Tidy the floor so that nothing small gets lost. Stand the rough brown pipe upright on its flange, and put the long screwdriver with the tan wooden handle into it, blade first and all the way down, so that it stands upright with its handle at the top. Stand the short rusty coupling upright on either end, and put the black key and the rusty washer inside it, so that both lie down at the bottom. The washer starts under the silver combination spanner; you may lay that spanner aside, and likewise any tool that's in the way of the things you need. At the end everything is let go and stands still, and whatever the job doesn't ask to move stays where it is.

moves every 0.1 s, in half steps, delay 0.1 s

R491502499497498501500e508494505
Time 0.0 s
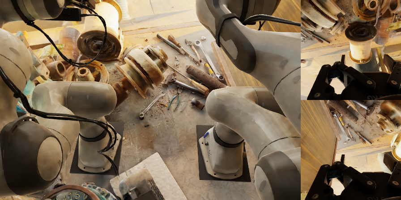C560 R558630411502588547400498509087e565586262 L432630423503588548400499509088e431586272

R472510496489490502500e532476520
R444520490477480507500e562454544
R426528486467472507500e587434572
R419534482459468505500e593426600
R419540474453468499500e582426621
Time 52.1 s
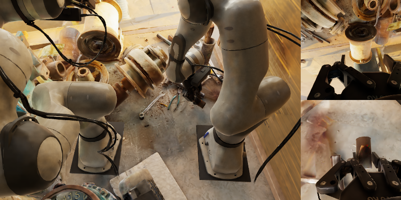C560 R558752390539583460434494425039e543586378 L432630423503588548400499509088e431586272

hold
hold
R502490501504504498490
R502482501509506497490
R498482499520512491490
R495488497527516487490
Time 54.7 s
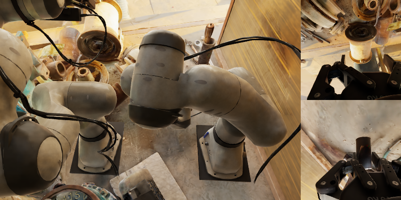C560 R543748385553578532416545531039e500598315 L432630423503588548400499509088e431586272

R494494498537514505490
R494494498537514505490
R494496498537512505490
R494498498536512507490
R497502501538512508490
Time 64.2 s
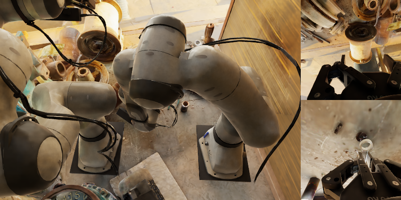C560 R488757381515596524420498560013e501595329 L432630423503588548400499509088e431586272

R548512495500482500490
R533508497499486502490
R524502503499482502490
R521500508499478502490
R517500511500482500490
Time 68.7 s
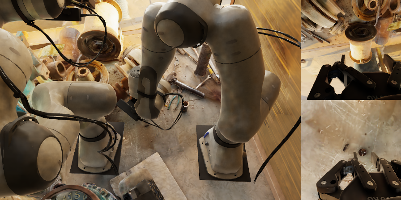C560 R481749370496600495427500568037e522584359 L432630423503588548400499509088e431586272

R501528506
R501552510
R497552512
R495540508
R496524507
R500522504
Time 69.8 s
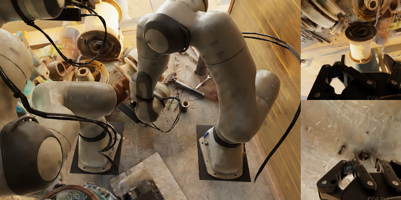C560 R481761373496600495427500569030e515594364 L432630423503588548400499509088e431586272

R498502499500500500474
R500502500500500500476
R500502500500500500476
R500502500500500500476
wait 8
R500480500
R501458503
R502460501
R504478498
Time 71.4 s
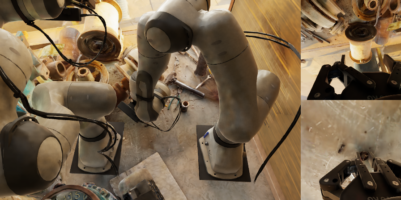C560 R481757373495600496427500569023e516592363 L432630423503588548400499509088e431586272

R502502497
hold
R499494502
R502494501
hold
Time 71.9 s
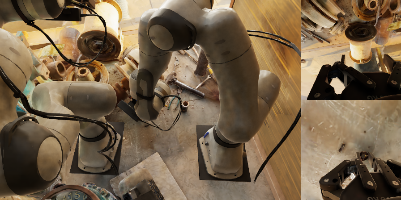C560 R481756373495600495428500569023e518590362 L432630423503588548400499509088e431586272

hold
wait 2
R503488499498496499490
R504478498496492500490
R522468488492480497490
R539468480489472495490
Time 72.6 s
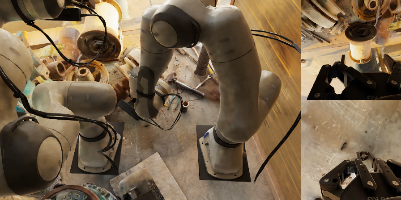C560 R482753372496600493424502565023e521587363 L432630423503588548400499509088e431586272

R559474478487472494490
R565478484486474496490
R554486490489480498490
R554486497491482499490
R557484501491480499490
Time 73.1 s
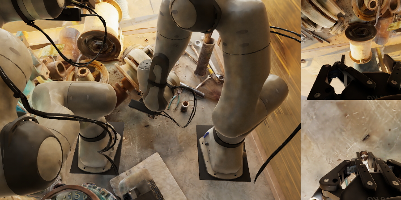C560 R496748368502598483412510546023e534581367 L432630423503588548400499509088e431586272

R569480506489480498490
R569480518490482501490
R565482520489484502490
R563482524491484503490
R563482528490484505490
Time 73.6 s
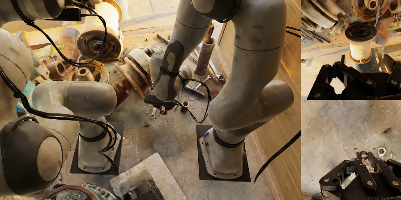C560 R513744372505597474405513529023e548576370 L432630423503588548400499509088e431586272

R559484531490484505490
R558484535490486505490
R557484541491486506490
R549484538490488508490
R542486534491490506490
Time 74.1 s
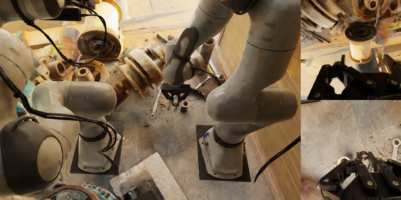C560 R528740381504594467402510515023e562574370 L432630423503588548400499509088e431586272

R530492527492492505490
R523494520495492504490
R518496516494492506490
R518496516494492506490
R515498514495494504490
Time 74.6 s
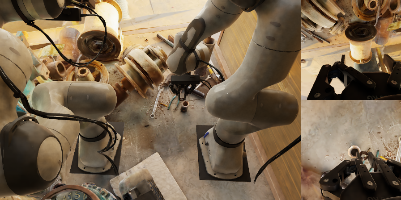C560 R536738387502592462400505507023e568573370 L432630423503588548400499509088e431586272

R510500511496496502490
R509500508496496502490
R509500508
R510504506495492504490
R511506502491486506490
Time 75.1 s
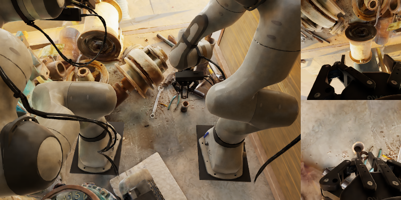C560 R539737389502591459400503502023e571574372 L432630423503588548400499509088e431586272

R508506503493492503490
R504504505
hold
hold
hold
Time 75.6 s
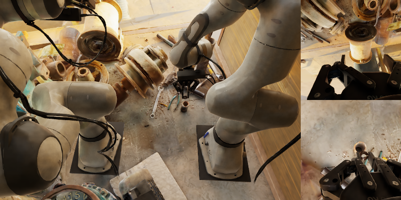C560 R539738389501590456400500497023e572576373 L432630423503588548400499509088e431586272

hold
hold
hold
R503506488
R502508478
R503510473
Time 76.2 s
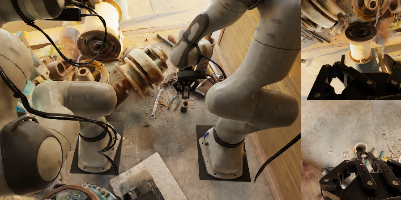C560 R540739388502590456400501497023e572576373 L432630423503588548400499509088e431586272

R501508484
R503510492
R500512496
R499516494
R499512497
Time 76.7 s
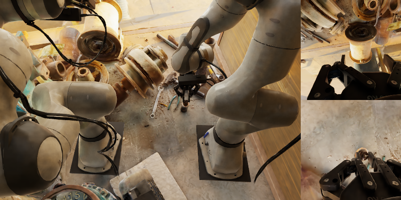C560 R540741384502590456400501497023e572576374 L432630423503588548400499509088e431586272

R500510500
R499510502
R497508501
R499504502
R501500503500500500514
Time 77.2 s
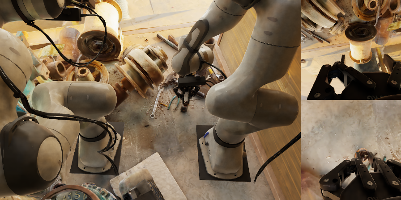C560 R540743384502590456400501497023e572578376 L432630423503588548400499509088e431586272

R500500500500500500510
R500500500500500500510
R500500500500500500505
hold
hold
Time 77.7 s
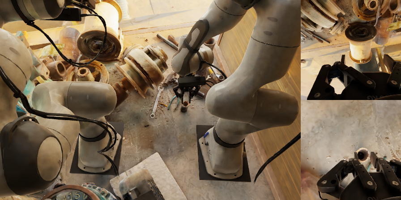C560 R540743384502590456400501497033e572578376 L432630423503588548400499509088e431586272

hold
hold
R501484503501498503500
R500468504
R498468503502486504500
R494478498506476506500
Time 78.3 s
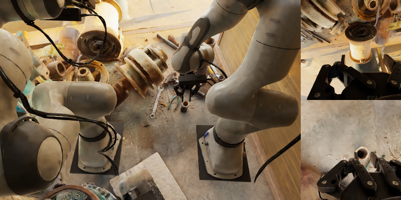C560 R540740385502590457400499494033e572576373 L432630423503588548400499509088e431586272

R482492491506470509494
R480494490508466510494
R473498490507464507495
R468500487507464507500
R461504482506464506500
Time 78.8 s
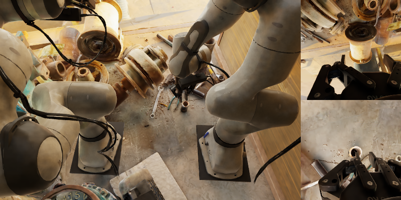C560 R535737384507593464407494465027e568573369 L432630423503588548400499509088e431586272

R460506481506466506500
R455508481506464506500
R452510479504464505500
R450512478504466505500
R447512478505466503500
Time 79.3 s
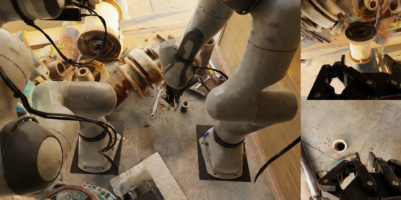C560 R524739379513595472424492436027e561573370 L432630423503588548400499509088e431586272

R447512478505464503500
R449512477505464503500
R447512478505464503500
R447512478503464502500
R447510478503466502500
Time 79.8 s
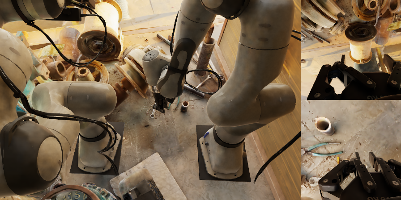C560 R510741372517597482450493414027e551576370 L432630423503588548400499509088e431586272

R449510479503466502500
R454510480504464500500
R455512481504464500500
R459512483504464500500
R465510485503466499500
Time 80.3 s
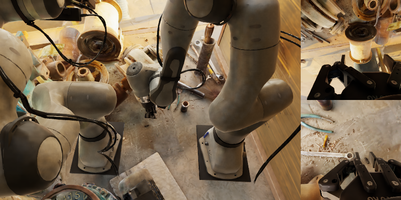C560 R497743367520598492482496402027e541579369 L432630423503588548400499509088e431586272

R481508493503480499500
R482508495503480499500
R484510492501474498500
R480510490501478498500
R485510493502480497500
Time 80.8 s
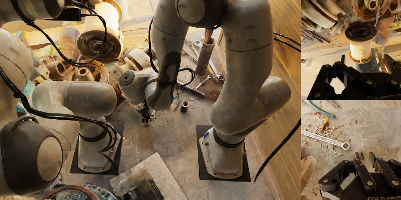C560 R492745364522598499505498400027e535581368 L432630423503588548400499509088e431586272

R492510497502478497500
R492512497502478497500
R492510497501486498500
R497512498501486498500
R500514500502480497500
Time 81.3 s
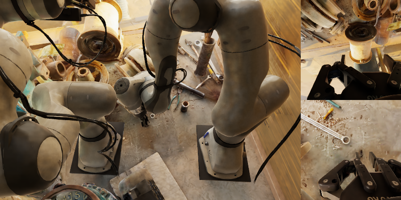C560 R489747363523597504522499402027e531583368 L432630423503588548400499509088e431586272

R498514499502484497500
R497508498501494498500
R499502502
hold
hold
